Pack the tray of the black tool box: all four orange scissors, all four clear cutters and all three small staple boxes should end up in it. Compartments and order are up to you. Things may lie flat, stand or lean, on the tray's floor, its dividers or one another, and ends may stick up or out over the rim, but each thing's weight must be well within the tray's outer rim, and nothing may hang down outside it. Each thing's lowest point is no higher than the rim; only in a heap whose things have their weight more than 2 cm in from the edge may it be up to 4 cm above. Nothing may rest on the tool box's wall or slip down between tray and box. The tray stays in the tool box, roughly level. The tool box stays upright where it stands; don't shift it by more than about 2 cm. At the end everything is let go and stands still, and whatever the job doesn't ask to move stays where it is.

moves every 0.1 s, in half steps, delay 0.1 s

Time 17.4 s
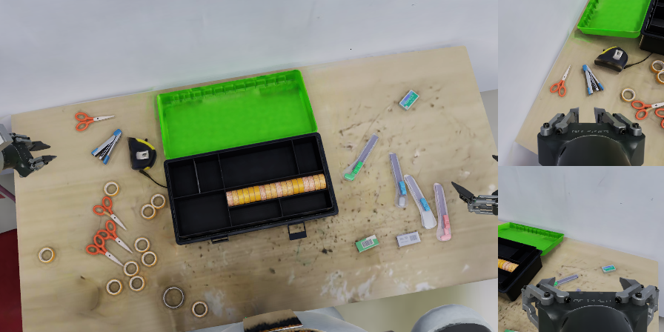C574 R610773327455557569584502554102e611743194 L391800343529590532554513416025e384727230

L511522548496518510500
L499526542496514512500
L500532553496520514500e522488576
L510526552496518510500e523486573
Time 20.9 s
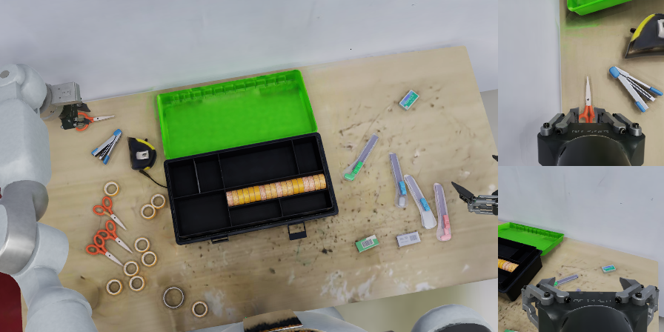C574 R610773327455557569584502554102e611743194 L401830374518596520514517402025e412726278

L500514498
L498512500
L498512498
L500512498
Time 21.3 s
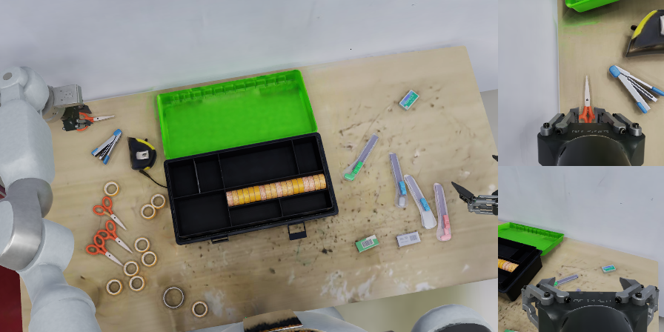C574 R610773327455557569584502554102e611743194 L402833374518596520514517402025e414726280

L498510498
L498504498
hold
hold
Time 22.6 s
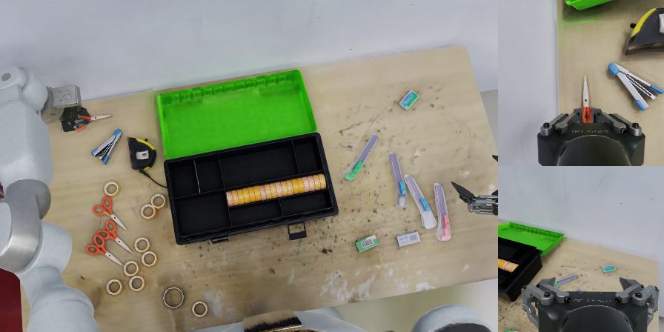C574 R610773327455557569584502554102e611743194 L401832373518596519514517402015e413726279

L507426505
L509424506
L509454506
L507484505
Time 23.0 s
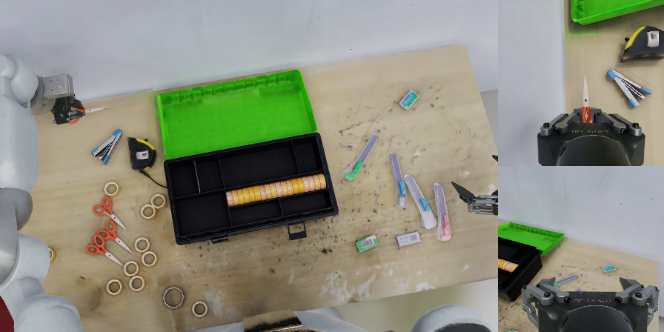C574 R610773327455557569584502554102e611743194 L401818373518596519514517402015e405724273

hold
hold
hold
L519490483498502500490
L536480467498504500490
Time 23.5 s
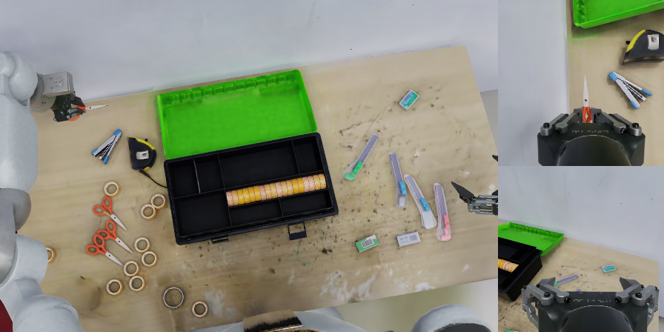C574 R610773327455557569584502554102e611743194 L402817373518596519514517402015e403724272

L550472463498508500490
L557468460498510500490
L554470464500508500490
L551472462498508500490
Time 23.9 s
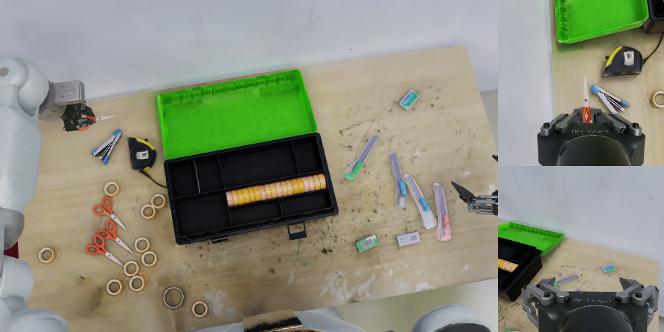C574 R610773327455557569584502554102e611743194 L409812366519597516511515402015e398726265

L555470460498510500490e472484473
L555468460498510500490e469478477
L532478475500506500490
L536478475500506500490
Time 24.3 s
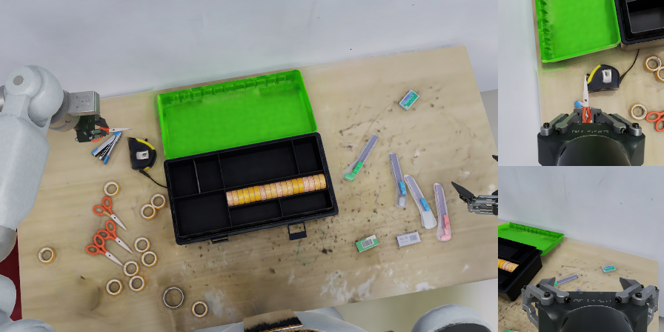C574 R610773327455557569584502554102e611743194 L420806356520597513506513401015e392724258

L542476462496508499490
L556472456496510499490e480476487
L535482471e481472493
L533488473500506502490
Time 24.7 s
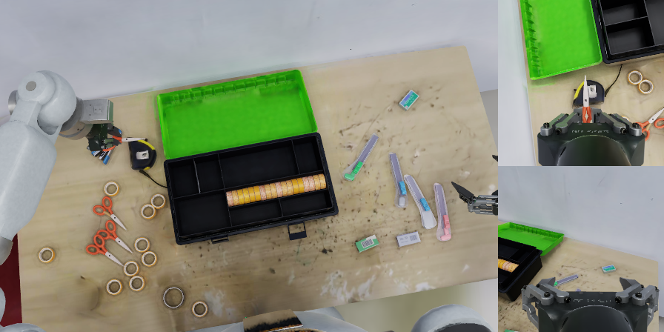C574 R610773327455557569584502554102e611743194 L429802349521597510501510401015e389721255

L544488463498508502490
L558488453496510499490
L536494467498506500490e488478496
L534498467498506500490e486474498
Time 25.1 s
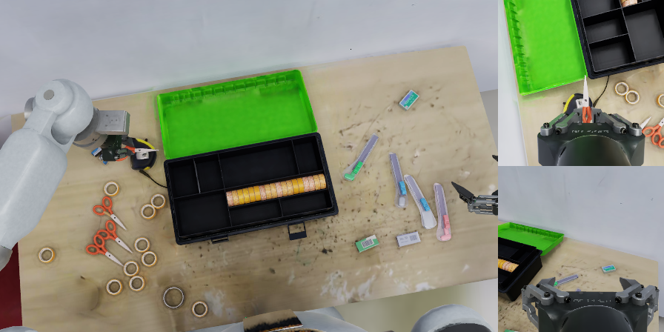C574 R610773327455557569584502554102e611743194 L436800343521598508497509400015e388720254

L541496462498508502490
L558498453496510499490
L538498468498506500490
L536500467498506500490
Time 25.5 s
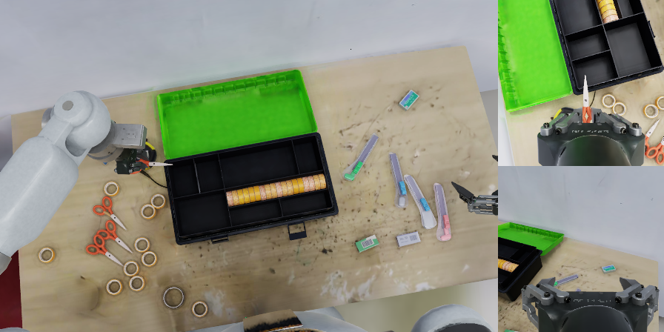C574 R610773327455557569584502554102e611743194 L445799335521598505493506400015e386717253

L545500459498508502490e495482505
L557502448496510501490e496480510
L533498471498506502490
L535498471498506500490
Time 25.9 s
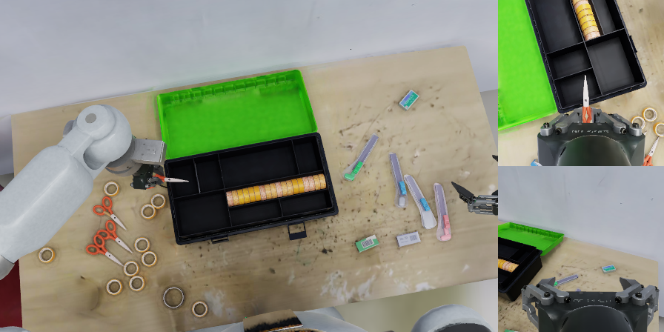C574 R610773327455557569584502554102e611743194 L454800325521598501488504401015e386715254

L547498461498506500490
L560498451498508500490
L540500466498506500490e500486512
L538506468498506500490e501486516
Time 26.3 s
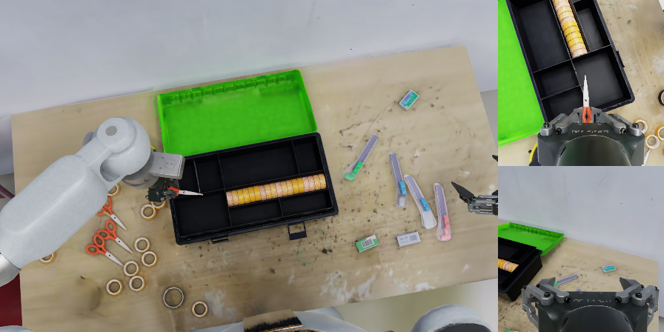C574 R610773327455557569584502554102e611743194 L463800318521598499484502401015e386716255

L540510466498506502490
L554514452496508499490
L538532468
L514546486
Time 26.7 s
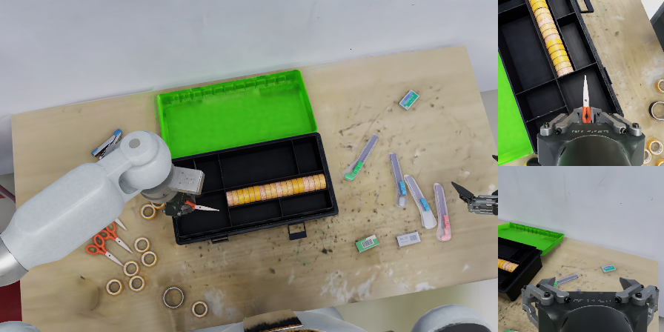C574 R610773327455557569584502554102e611743194 L471802310521598496481500402015e388716257

L503546494
L502536498e507506507
L504526499e505500507
L500520502
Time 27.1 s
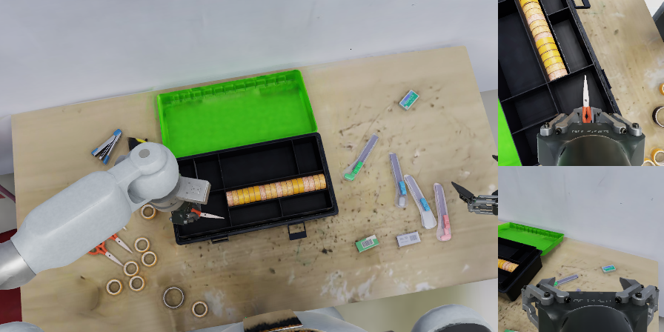C574 R610773327455557569584502554102e611743194 L473811308521598495480500402015e389718257

L499518504
L500518502
L500516500
L500514502
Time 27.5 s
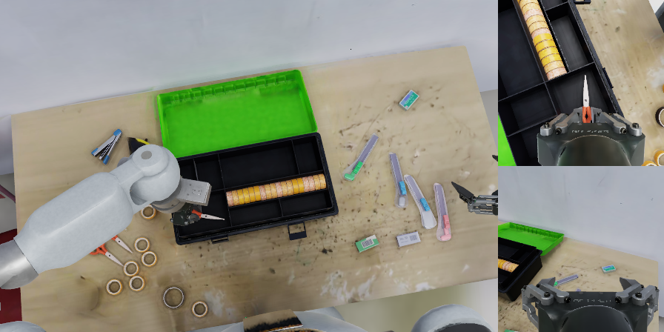C574 R610773327455557569584502554102e611743194 L473814309521598496480500402015e390719258

L500514502
L500512502
L500510502
L500506502
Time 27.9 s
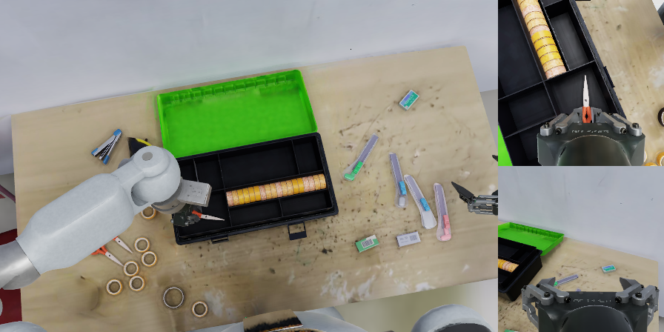C574 R610773327455557569584502554102e611743194 L473816309521598496480500402015e390720258

L502504502
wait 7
L500500500500502500514
L500500500500502500507
L498500500500500502505
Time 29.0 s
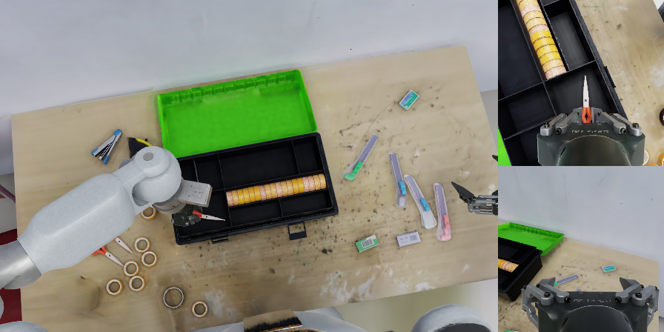C574 R610773327455557569584502554102e611743194 L473817309521598496480500402019e390720258

hold
hold
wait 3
L500476500
L500452500
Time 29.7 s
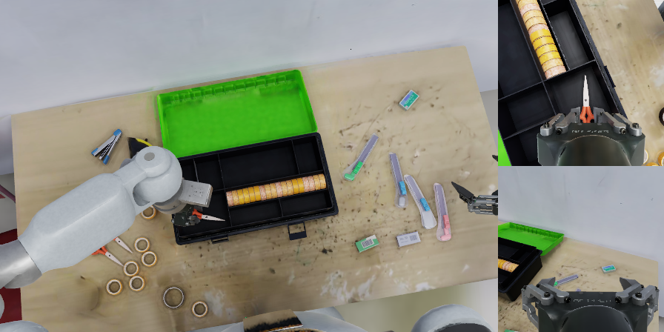C574 R610773327455557569584502554102e611743194 L473816309520598495480499402022e390720258

L496426501502502498500
L490414500501504496500
L466440497501508496500
L443470491501512496500
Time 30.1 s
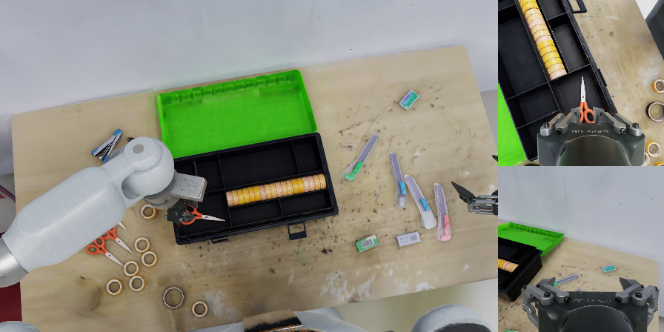C574 R610773327455557569584502554102e611743194 L470803308521598495478500403022e386714257

L438486484499510496500
L439490490499510496500
L435496488499510496500
L433502491499508496500
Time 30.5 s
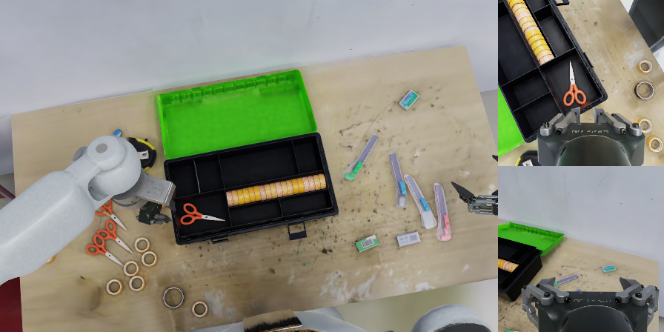C574 R610773327455557569584502554102e611743194 L460800306523597492470500405022e381709249

L433508489499510496500
L431516487499512496500e483474467
L433518487497510495500e486476471
L433520489497510495500
